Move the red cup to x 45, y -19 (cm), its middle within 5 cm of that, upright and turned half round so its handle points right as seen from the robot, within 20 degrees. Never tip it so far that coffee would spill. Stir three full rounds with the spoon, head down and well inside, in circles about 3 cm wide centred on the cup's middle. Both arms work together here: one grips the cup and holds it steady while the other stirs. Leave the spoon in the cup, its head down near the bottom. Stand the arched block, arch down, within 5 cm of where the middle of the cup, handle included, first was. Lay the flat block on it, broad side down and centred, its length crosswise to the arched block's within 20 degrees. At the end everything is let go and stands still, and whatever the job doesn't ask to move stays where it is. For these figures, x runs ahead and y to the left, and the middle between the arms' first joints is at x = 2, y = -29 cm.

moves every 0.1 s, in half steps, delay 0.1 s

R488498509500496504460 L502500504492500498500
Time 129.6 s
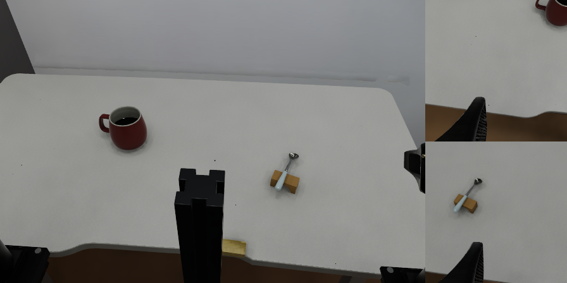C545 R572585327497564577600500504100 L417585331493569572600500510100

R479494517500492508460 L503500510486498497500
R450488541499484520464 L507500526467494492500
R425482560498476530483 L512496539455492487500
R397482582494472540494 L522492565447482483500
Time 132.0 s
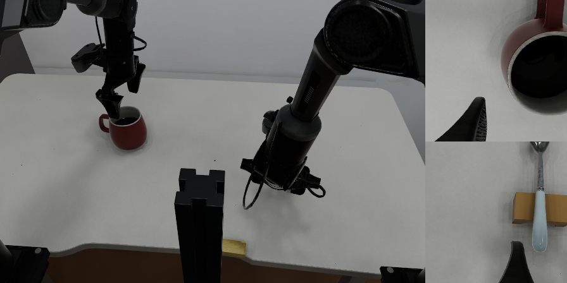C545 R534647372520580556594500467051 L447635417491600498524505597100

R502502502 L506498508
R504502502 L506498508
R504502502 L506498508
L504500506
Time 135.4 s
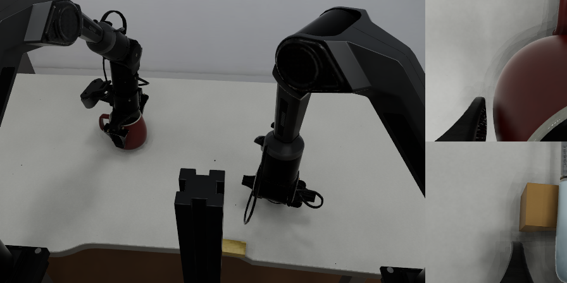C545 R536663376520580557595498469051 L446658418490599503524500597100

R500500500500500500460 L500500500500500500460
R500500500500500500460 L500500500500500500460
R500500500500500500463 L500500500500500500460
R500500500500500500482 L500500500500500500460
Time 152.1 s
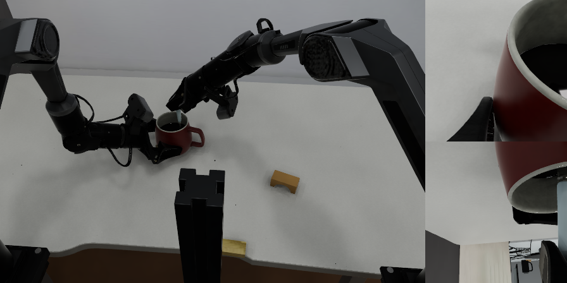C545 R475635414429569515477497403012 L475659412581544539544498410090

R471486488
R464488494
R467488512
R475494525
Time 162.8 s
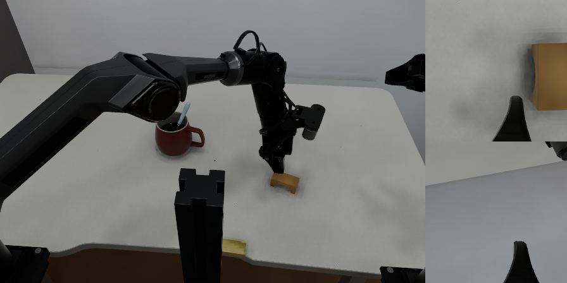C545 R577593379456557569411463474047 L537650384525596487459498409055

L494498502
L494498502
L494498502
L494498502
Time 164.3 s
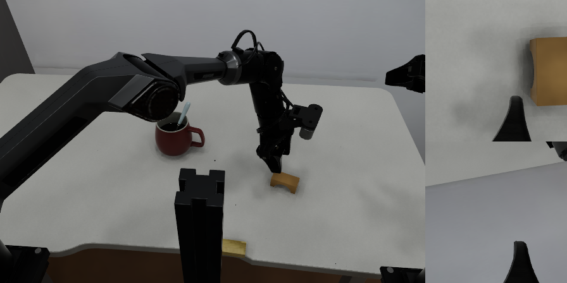C545 R578593379456557569411463474047 L536652384524596485458496409055

L525562481
L527562482502498498500
L521546489
L518532493
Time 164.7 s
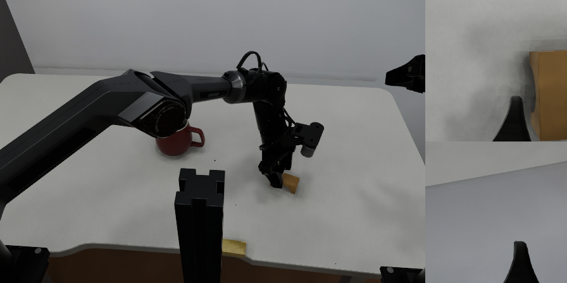C545 R578593379456557569411463474047 L538661381524596484457496410055

L514514497
L512504499
L512500499
L510500499
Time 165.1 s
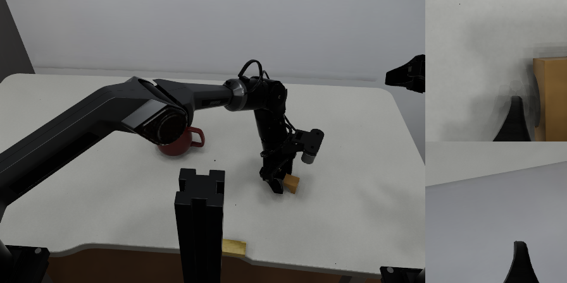C545 R578593379456557569411463474047 L539664381524596485458496410055

L508500498
L504502498
hold
hold
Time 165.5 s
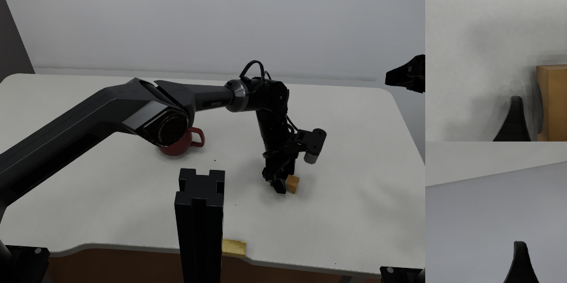C545 R578593379456557569411463474047 L540664381525596486458497409055

hold
hold
hold
L500500500500500500460
L500500500500500500460
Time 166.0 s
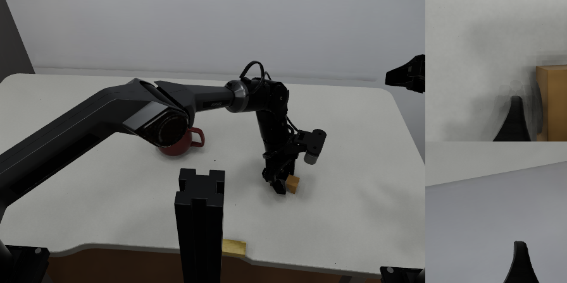C545 R578593379456557569411463474047 L540664381525596486458497409048

L500500500500500500460
L500500500500500500472
L500500500500500500472
L500500500500500500472
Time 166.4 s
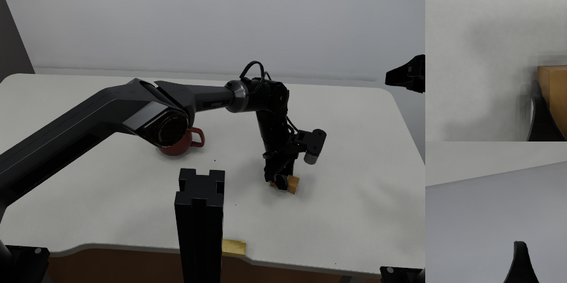C545 R578593379456557569411463474047 L540664381525596486458497409028

L498488500
L500474500
L498454500
L500434500
L500430500
L498438498
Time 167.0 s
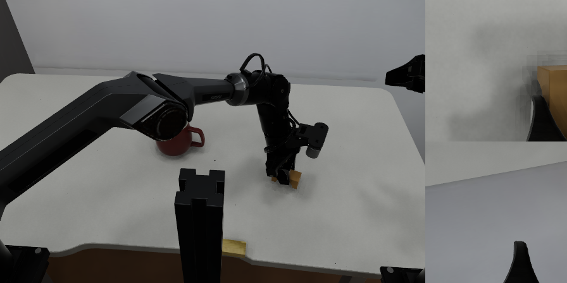C545 R578593379456557569411463474047 L541658381526596486459498409028

L494462496
L492482494
L492492494
L492494496
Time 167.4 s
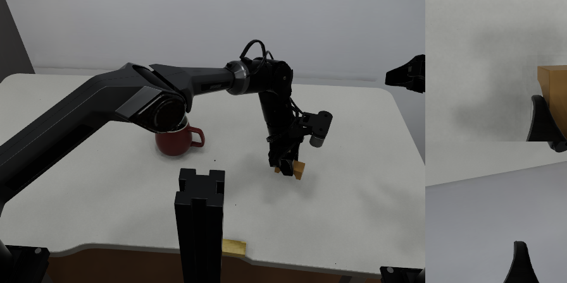C545 R578593379456557569411463474047 L541653382527595487459499409028

L494492496
L494492496
L496492498
L496494500
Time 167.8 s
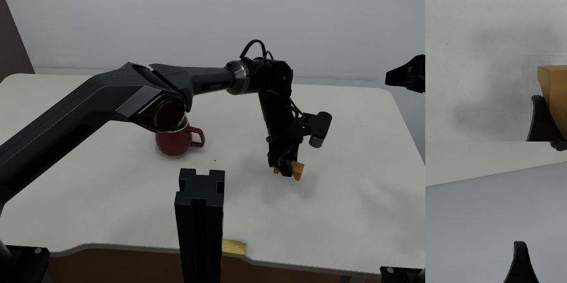C545 R578593379456557569411463474047 L541652381526596486459498409028

hold
hold
hold
hold
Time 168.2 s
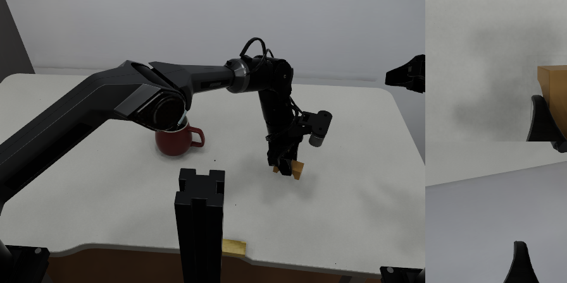C545 R578593379456557569411463474047 L541652381525596486459498409028

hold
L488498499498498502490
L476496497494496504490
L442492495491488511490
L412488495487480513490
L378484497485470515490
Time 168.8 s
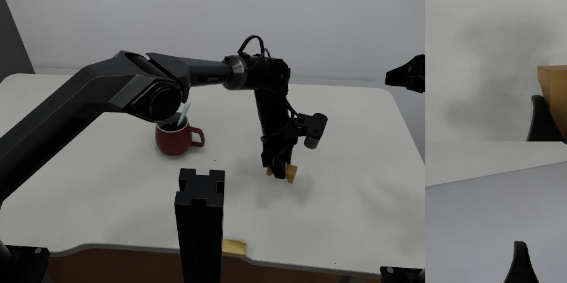C545 R578593379456557569411463474047 L534651378520596482460491409028

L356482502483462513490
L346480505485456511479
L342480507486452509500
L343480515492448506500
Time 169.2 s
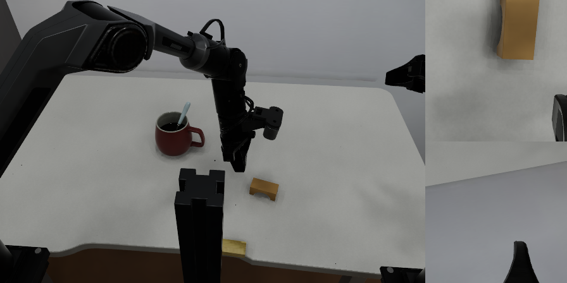C545 R578593379456557569411463474047 L510647376514596476479479404000

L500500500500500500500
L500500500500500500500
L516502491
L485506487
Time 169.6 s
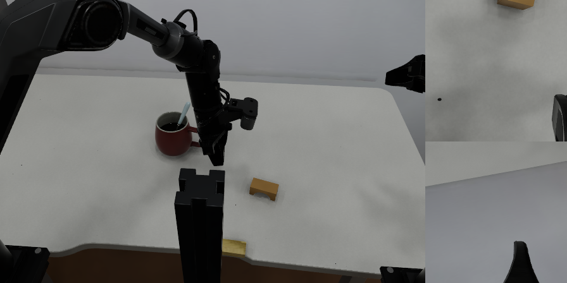C545 R578593379456557569411463474047 L502645377515596477488479403000

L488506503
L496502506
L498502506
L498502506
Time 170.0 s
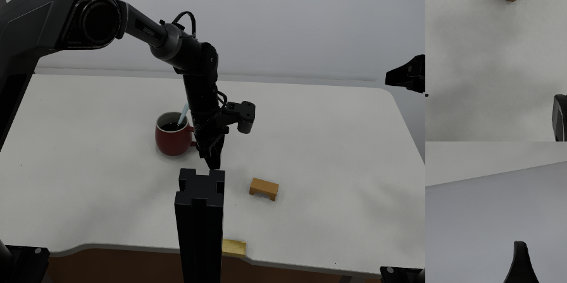C545 R578593379456557569411463474047 L500645376514596476489477403000

L512502505502502496540
L526504502506506494540
L562508502511514487540
L594510501517522483524
L618514497521528479510
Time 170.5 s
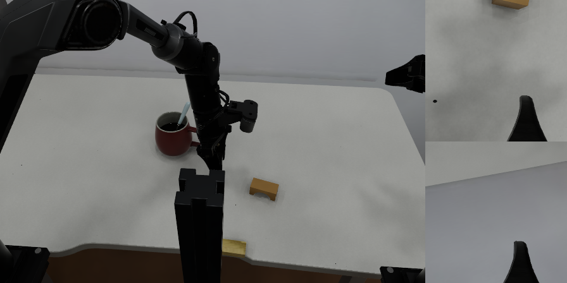C545 R578593379456557569411463474047 L506645377518596480484483403051

L622518493521530479500
L596518494517524483500
L572514494511516487500
L540512496506508492500
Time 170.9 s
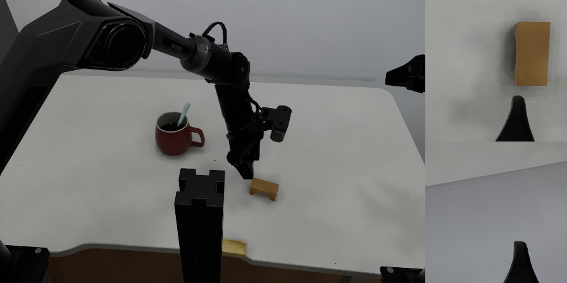C545 R578593379456557569411463474047 L520647377524596486470494405053

L522510499504504496500
L514508497
L510508497
L510508495
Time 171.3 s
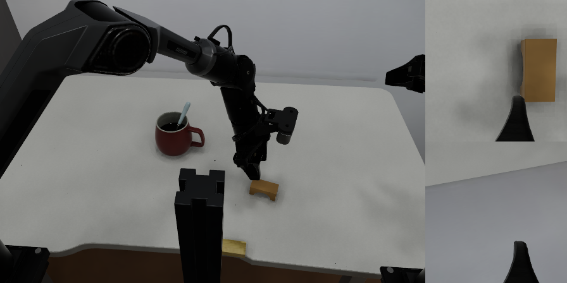C545 R578593379456557569411463474047 L523648377526596488469496405053

L510508495
L508506498
L506504498
hold
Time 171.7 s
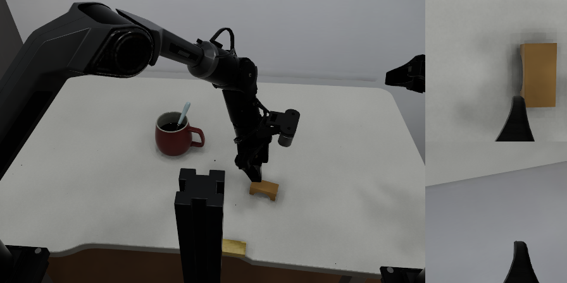C545 R578593379456557569411463474047 L524649376526596488468496405053

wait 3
L502510500
L506520500
L512540499500502500500
L516556499
